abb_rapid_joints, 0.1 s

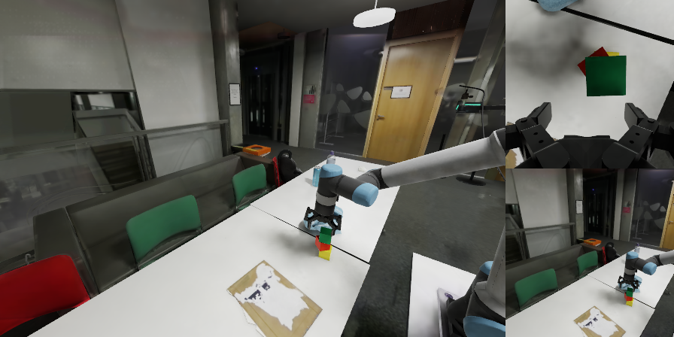R joints -192 -83 118 -127 -92 64, 499 20 170, 4 -4 -100, -97 -23 -3, 85. Camera 289 706 720, 61 -71 -36, -76 -65 -2
MoveAbsJ [-192.3,-83.1,117.7,-126.9,-91.8,64.4], vmax, fine, tool0;
g_MoveTo 84.8;

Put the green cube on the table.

MoveAbsJ [-198.7,-85.5,116.0,-120.4,-90.0,55.1], vmax, fine, tool0;
g_MoveTo 85.0;
